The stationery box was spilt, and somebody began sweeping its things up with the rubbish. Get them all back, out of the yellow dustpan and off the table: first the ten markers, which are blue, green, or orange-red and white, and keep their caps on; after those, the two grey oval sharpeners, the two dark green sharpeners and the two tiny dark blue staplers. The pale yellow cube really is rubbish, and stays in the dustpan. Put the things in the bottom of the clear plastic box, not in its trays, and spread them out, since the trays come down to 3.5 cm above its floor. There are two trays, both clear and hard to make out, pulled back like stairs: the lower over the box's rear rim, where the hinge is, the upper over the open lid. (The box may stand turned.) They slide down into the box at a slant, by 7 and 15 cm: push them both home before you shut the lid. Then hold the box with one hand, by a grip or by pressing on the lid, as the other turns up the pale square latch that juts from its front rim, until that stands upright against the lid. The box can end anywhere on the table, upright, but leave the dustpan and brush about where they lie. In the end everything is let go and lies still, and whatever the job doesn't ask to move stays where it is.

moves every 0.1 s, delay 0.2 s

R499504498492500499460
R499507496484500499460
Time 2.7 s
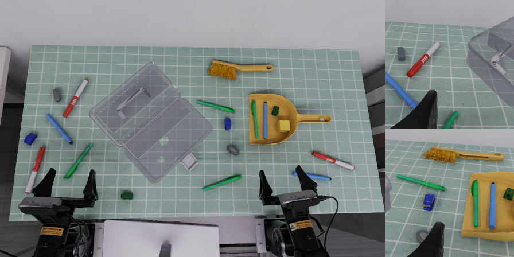C578 R573679256488537592599498514100 L431677255506531595599491496100

R498505496479498497460
R497500497478497496475
R495490503480494493488
R493483509481492491500
R490478517483488489500
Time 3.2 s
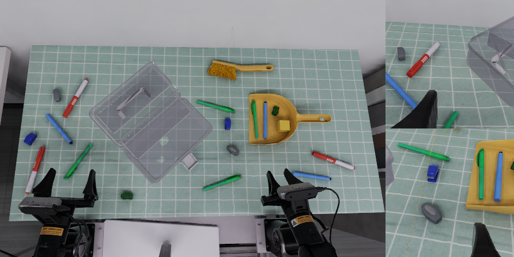C578 R572682255487558580599499516042 L431677255506531595599491496100

R489476523485486488500
R486478529487483488500
R484479532487483489500
R483484536488482490500
R481487537489482490500
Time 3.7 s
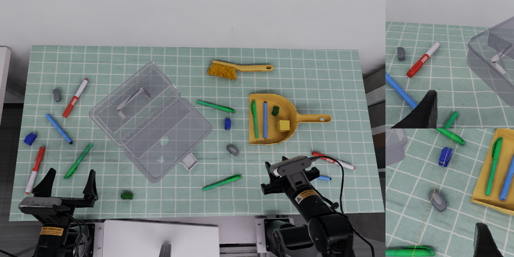C578 R568673263486577562594491534041 L431677255506531595599491496100

R486493527492486493500
R485496527493486494500
R483500530492485493500
R484498527494487495500
R483502529494486495500
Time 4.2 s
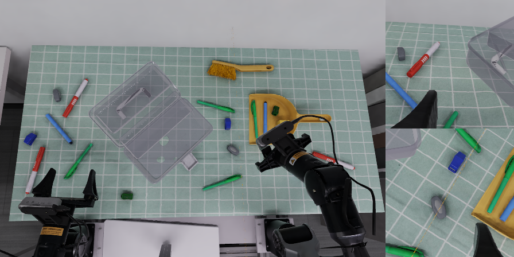C578 R561670278484588544582487556041 L431677255506531595599491496100

R481505531493484494500
R482505529494486495500
R481509529494486495500
R480513529494485496500
R481513527494485496500
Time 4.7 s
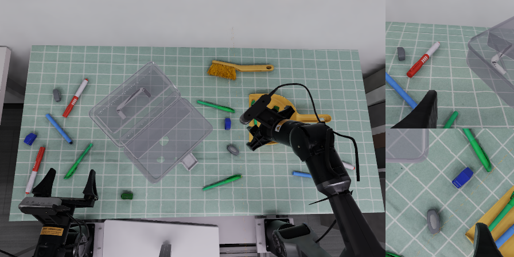C578 R555673289483593533570488570041 L431677255506531595599491496100

R480517526494485496500
R479520526493484496500
R480520525494485497500
R480524523494485497500
R479526522494485497500
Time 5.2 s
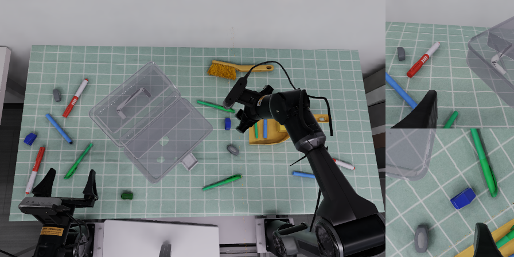C578 R546682302483597519552492585041 L431677255506531595599491496100

R480527520494485497500
R485518513495489498500
R488515509496491499500
R489513507497492499500
R489514507497492500500
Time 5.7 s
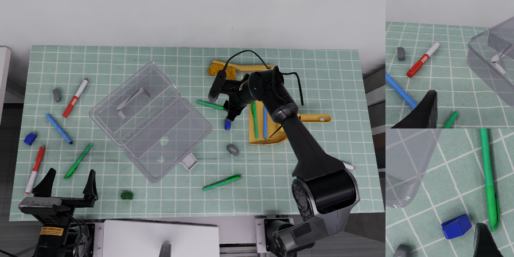C578 R540692310484598510538497593041 L431677255506531595599491496100

R490513506497493500500
R491510505498494500500
R493507504498495500500
R493505503498495500500
R493505503498495500500
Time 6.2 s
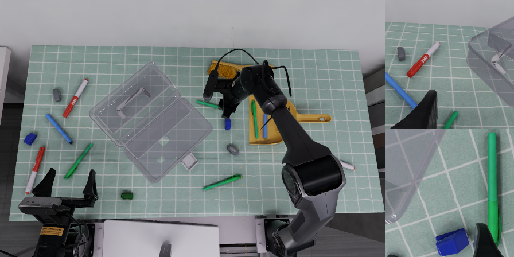C578 R537698312484599505531500595041 L431677255506531595599491496100

R494505502499495500500
R494505502499496500500
R495503502499497500500
R495500501
R496498500
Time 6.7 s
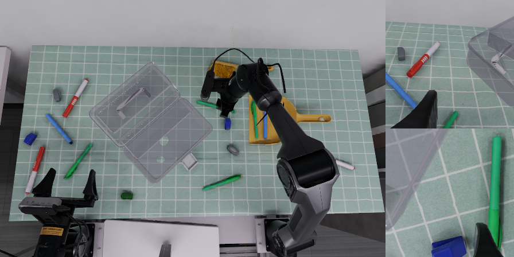C578 R536702314485599502527502596041 L431677255506531595599491496100

R497498500
R498498500
R498498500
R498498500
R498499500
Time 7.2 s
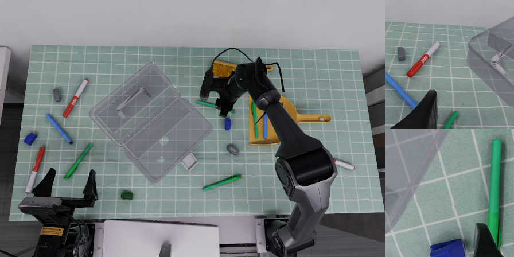C578 R535701314485599502526502597041 L431677255506531595599491496100

hold
hold
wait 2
R499510500
R497520501500499500500
R497526501
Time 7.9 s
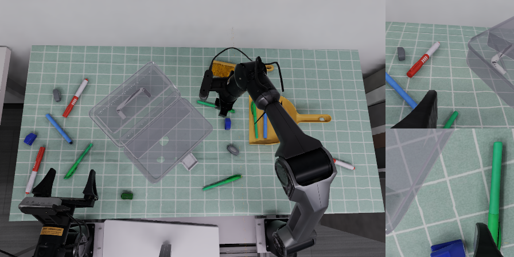C578 R535702314485599502525502597041 L431677255506531595599491496100

R498528501
R498524501501499500500
R499516502
R500513501
R500512501
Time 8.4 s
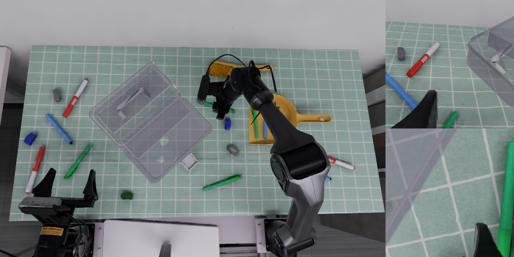C578 R534710313485599500523504597041 L431677255506531595599491496100

R500512501
R500513500
R501513500
R500512500
R501510500
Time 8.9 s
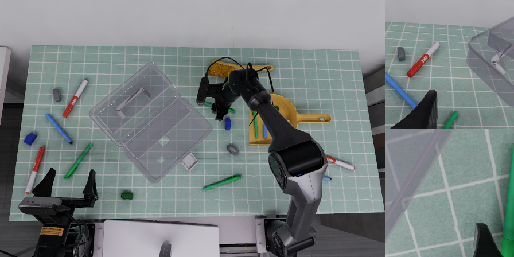C578 R533713314485599500523503597041 L431677255506531595599491496100

R501507500
R501505500
R500504500
R500504500
R501503500
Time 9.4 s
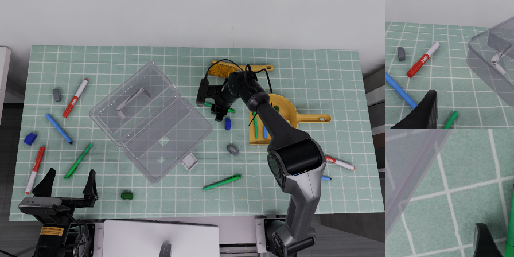C578 R533716313485599500523503597041 L431677255506531595599491496100

R501502500
hold
hold
hold
hold
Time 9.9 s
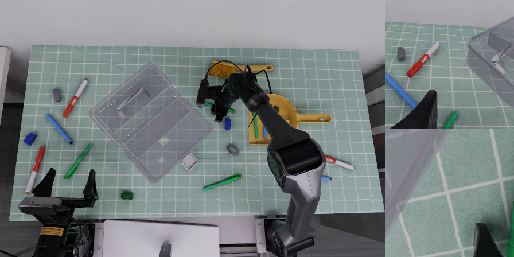C578 R534717313485599501523503597041 L431677255506531595599491496100

R500500500500500500460 L500500500500500500460
R500500500500500500460 L500500500500500500460
R500500500500500500476 L500500500500500500460
R500500500500500500492 L500500500500500500474
R500500500500500500492 L500500500500500500487
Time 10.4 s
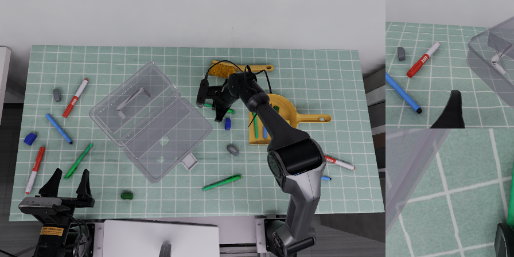C578 R534717313485599501523503597009 L431677255506531595599491496053

R500500500500500500492
hold
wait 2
R500488500 L501504499492501500500
R499476500 L502508497484501501500
R498463498500498500492 L502507498480501501500
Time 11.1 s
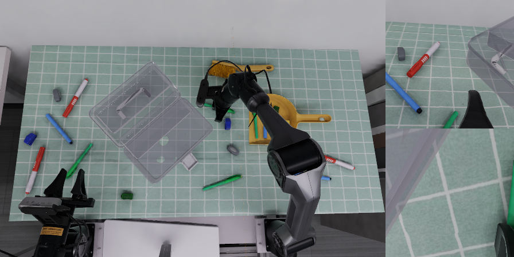C578 R534717313485599501523503597009 L431678255506532594599490496041

R496451498501496501492 L502504499480502502500
R496449497502495501492 L502502500482502502500
R494451493503492501492 L501495505483502503500
R492452490504489501492 L499489510483503504500
R490455489505488501492 L499486512484503505500
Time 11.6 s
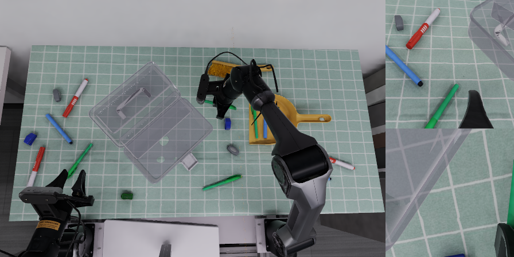C578 R532704313483599501520502598009 L432679254507554584600492497041

R487458486506485502492 L497483523483504507500
R485461483508483503492 L494480532480505509500
R485471482507482502492 L492482539481506510500
R486482481504483501492 L492487541483507509500
R487490483503485501492 L492492539484506508500
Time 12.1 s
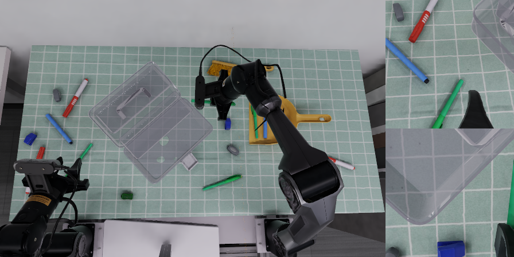C578 R527689309480598505500495600009 L430672263506574567600498494041

R489493483503486501492 L491498539485506507500
R489494484504486501492 L490502540486506506500
R488494486505486502492 L489505541486506506500
R491493492505490502492 L492505530490505505500
R490494492505491502492 L491509528490505504500
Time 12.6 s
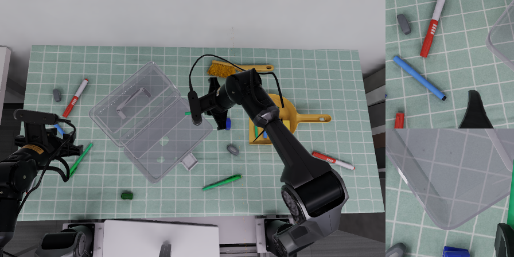C578 R521687301477597504477491597009 L426670282503588547599506484041

R489494490506490502492 L490513531489505504500
R488494489506488502492 L488516536488506504500
R491494492505490502492 L491513527491504503500
R491495492505490502492 L490517525491504503500
R489496490506490503492 L489521527490505503500
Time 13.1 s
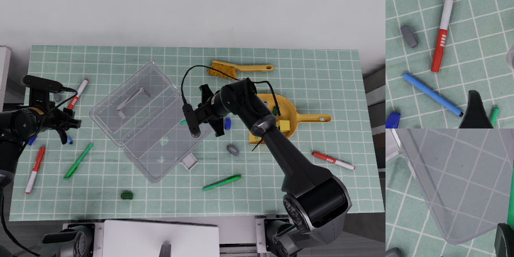C578 R516687296475597505462485592009 L422674295501594535597507477041

R488497488507488503492 L487525531489506504500
R490496491506491502492 L490520522491505503500
R490500492506491502492 L490523520491504502500
R489504491506490502492 L489527521490505502500
R488507490506488502492 L488530523490505502500
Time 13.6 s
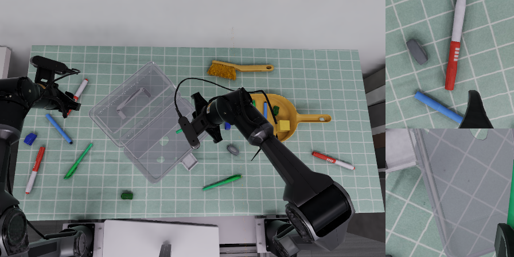C578 R513688292472596507451479584009 L419682306500597524595507470041

R490504492505491502492 L490525517491504502500
R492503494505492502492 L491523512492504501500
R493503495505493502492 L492520509493503501500
R493503495505494502492 L493519508494503501500
R494502496504495502492 L494517506495502501500
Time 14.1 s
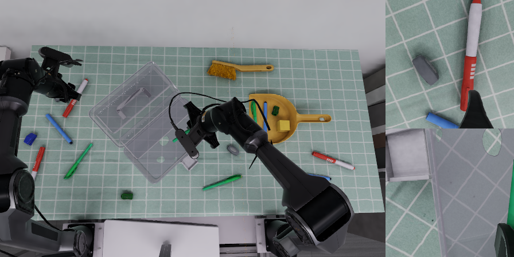C578 R509692288469595507440475576009 L415692314499599515594506465041

R494500497504496502492 L495515505495502501500
R495498498503497501492 L495512504496502501500
R496498498503497501492 L496510503496502500500
R497498498503498501492 L496509503497502500500
R497499498503498501492 L496509502497502500500
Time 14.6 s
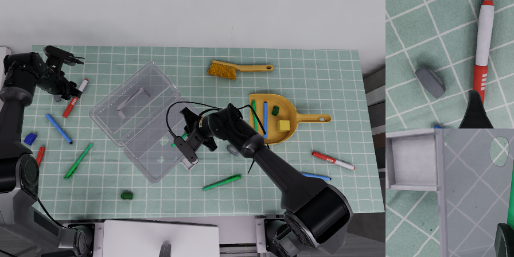C578 R507695286468594509435471571009 L413698317499600509593504463041

R497498499502498501492 L496510502497502500500
R497497500502498501492 L497508501497501500500
R498496500 L498505500
R498496500 L499503499
R499496500 L499502499
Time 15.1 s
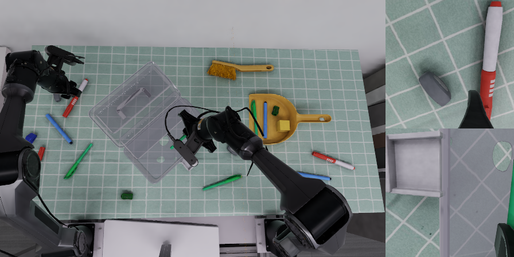C578 R506696285467594509433470568009 L412701318499600507592504461041

R499496501 L499502499
R499495501 L499502499
R499496501 L499502499
R500496501
R500497501
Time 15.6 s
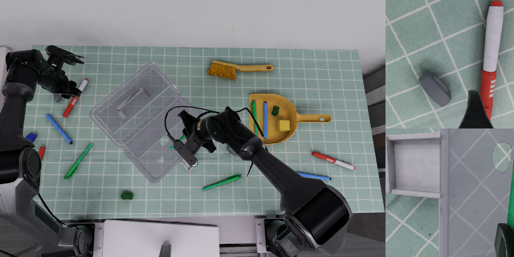C578 R506696285467594510433470568009 L412701318499600506592503461041

hold
hold
hold
R498510503 L500511499498501500500
R497520505 L499523499495501500500
R497518505 L499520500496501500500
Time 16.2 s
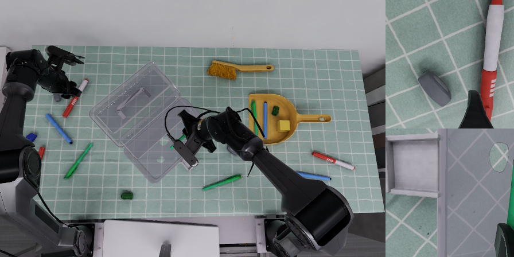C578 R506695285467594510433469568009 L412701318499600506592503461041

R498523503 L499520500496501500500
R498524502 L499518501
R498525502 L499518501498501500500
R499519501 L499513501
R500516501 L499511502
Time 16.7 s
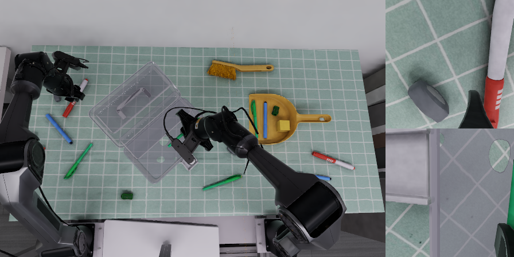C578 R504701287466593511434468568009 L412710317500600499591499460041

R500515501 L499510503
R500516500 L499510503
R500516500 L499511503
R500515500 L499511501
R500515500 L500512500
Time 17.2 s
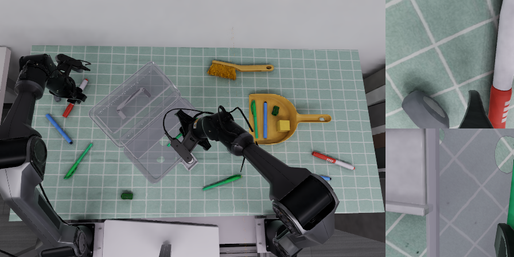C578 R504705288466593511434467568009 L412714317500600498591499459041

R500515500 L500512499
R500512499 L500509499
R501509498 L500506500
R501507498 L500504500
R501507498 L500503500
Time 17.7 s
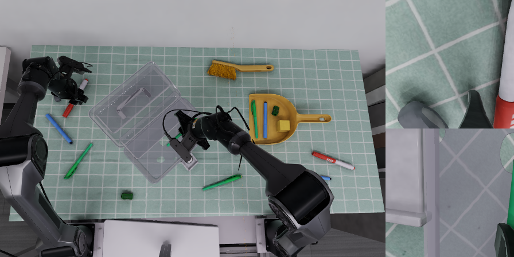C578 R503708289466593511434467568009 L412717317500600498591499459041

R501507498 L500502500
R501507498 L499502500
R501506498 L499502500
R501503499 L500502500
hold
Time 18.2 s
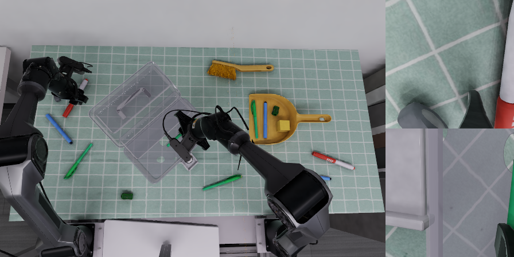C578 R503709289466594510434469568009 L412718317500600498591499459040

hold
hold
hold
R500501499500500501514 L500501499499500500460
R500501499500500501511 L500501499499500500460
